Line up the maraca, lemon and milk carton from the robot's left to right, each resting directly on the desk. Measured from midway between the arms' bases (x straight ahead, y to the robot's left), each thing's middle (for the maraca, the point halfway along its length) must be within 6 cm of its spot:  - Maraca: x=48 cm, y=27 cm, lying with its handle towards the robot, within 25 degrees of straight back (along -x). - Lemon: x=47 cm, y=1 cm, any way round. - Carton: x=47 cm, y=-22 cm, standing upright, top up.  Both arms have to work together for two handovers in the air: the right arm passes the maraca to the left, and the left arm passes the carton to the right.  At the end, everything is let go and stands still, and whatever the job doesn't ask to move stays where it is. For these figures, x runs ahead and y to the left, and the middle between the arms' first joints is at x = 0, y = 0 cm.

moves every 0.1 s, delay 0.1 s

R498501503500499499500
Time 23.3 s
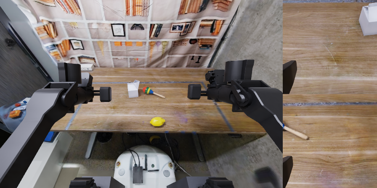C546 R571589341500563578600502499086 L445594340501566575600500498084

R494504513500495496500
R487507526499489493500
R480513538499484490500
R472520546499480487500
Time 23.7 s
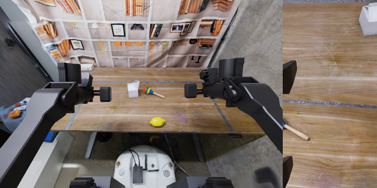C546 R568592348496564577600496508086 L445594340501566575600500498084

R465528552500477485500
R460534555501475483500
R455542554501474483500
R452548550502473483500
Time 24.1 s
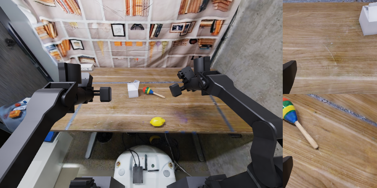C546 R554605369486567573589476539086 L445594340501566575600500498084

R451554544502473484500
R453555537503475485500
R457552529503478487500
R464545521503481490500
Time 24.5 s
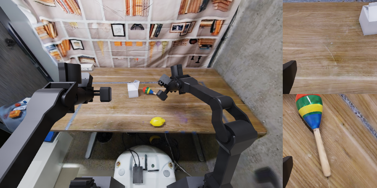C546 R535627386475570567562459567086 L445594340501566575600500498084

R472535514503486493500
R484521508502492495500
R494507504501497498500
hold
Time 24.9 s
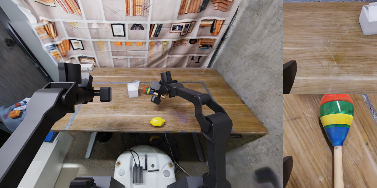C546 R525640391470571563546453575086 L445594340501566575600500498084

hold
hold
hold
hold
R500503503499501498460
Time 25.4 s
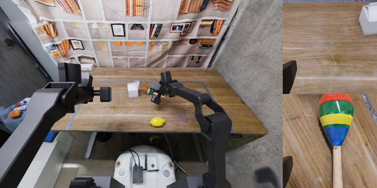C546 R526640391470571563545452575086 L445594340501566575600500498084

R502509506498502497460
R502512508498502496474
R502513508498502496495
R501513508497502495510
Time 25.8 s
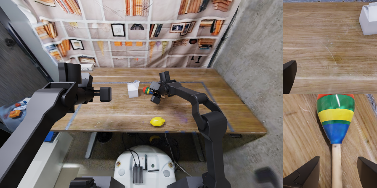C546 R526643393474574562545452575041 L445594340501566575600500498084

R501512508497502495500
R500512508498501495500
R500512508498501496500
R500513508498501497500
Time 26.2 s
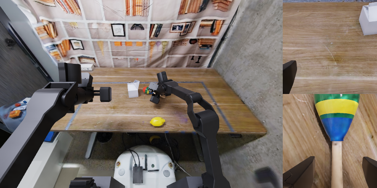C546 R527649397481578560544452576044 L445594340501566575600500498084

R500510508499502498500
R500510507499501498500
R500509506499501498500
R500508506
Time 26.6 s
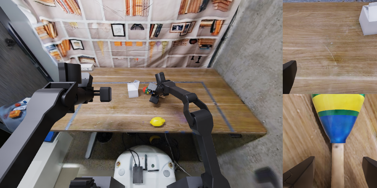C546 R527652399484579559544452576044 L445594340501566575600500498084

R500507505499501498500
R500506505
R499506504
R500505504
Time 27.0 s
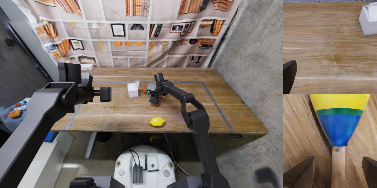C546 R527655401486580558544452576044 L445594340501566575600500498084

R499505503
R499504503
R500505503
R500503501
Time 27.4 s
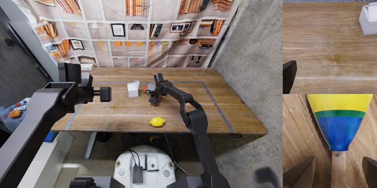C546 R526657403486580558544452576044 L445594340501566575600500498084

R500502500500500499460
R500503499499500499460
R500502499499500500470
R500499500500500500489
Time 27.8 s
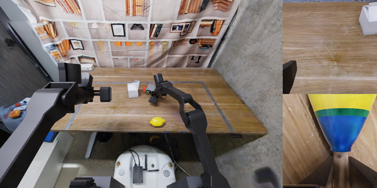C546 R526658403487580558544452576011 L445594340501566575600500498084

R500500500500500500490
R500500500500500500490
hold
R500497500
R500494500
R500490501
R500488500
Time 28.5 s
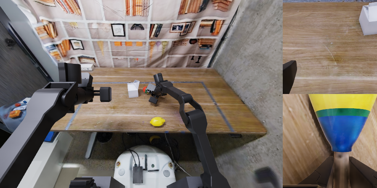C546 R526656403487581558544452576011 L445594340501566575600500498084

R500491500
R500497500
hold
hold
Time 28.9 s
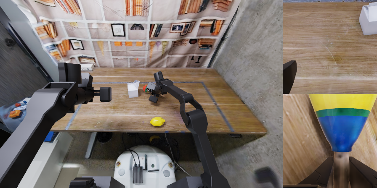C546 R526654403487581558544452576011 L445594340501566575600500498084

R500499500
R499496497499502502490
R498493495498505504490
R497490491497508506490
R496487488497510507490
R495484485496512509490
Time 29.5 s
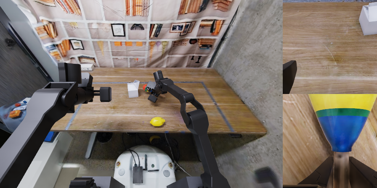C546 R525651400487581557552457574011 L445594340501566575600500498084

R495482483495514510490
R495481480494516511490
R495480478493518511490
R496480476493519512490
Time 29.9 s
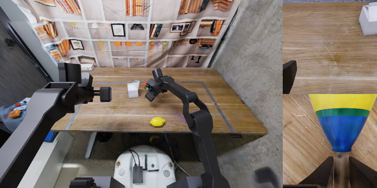C546 R523644394487583554572470563011 L445594340501566575600500498084

R496479475493520512490
R497478474493520512490
R498478473493520512490
R498479472493521512490
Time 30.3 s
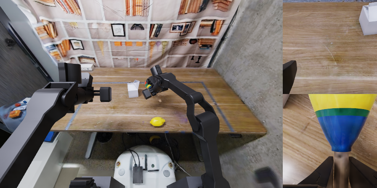C546 R521635384488586550590488542011 L445594340501566575600500498084

R498481472493521511490
R500481472493520510490
R501483474494519510490
R502484474495518509490
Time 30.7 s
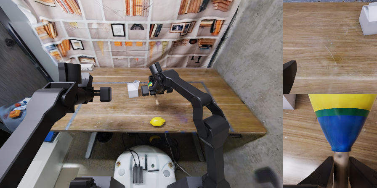C546 R521626372489588546599507512011 L445594340501566575600500498084

R502486477495517508490
R502488479495515507490
R502490482496512506490
R502492485497510505490
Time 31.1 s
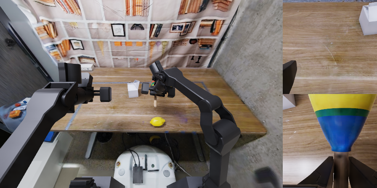C546 R521621363490590543598516490011 L445594340501566575600500498084

R500493489498507503490
R500496494499505502490
R500498498
hold
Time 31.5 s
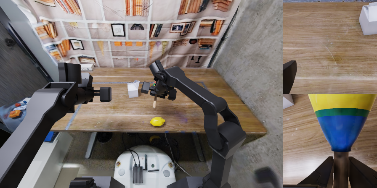C546 R521619360490590542597519482011 L445594340501566575600500498084

hold
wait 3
L503501502
L512505507502501499500
L524510514503502497500
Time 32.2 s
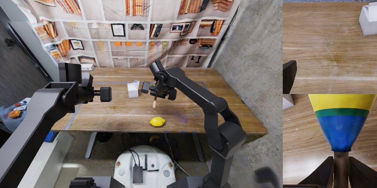C546 R521619360490590542596519482011 L446595340501566575600500498084

L536515518505503496500
L548518518506503494500
L560521515507504492500
L567522510507505491500
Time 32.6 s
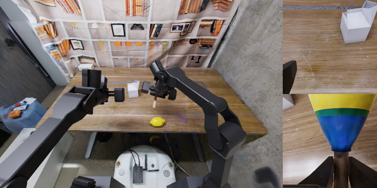C546 R521619360490590542596519482011 L466602347510559580599492493084

L572524502507505489500
L572523493507505488500
L570523485506506487500
L564520479505506487500
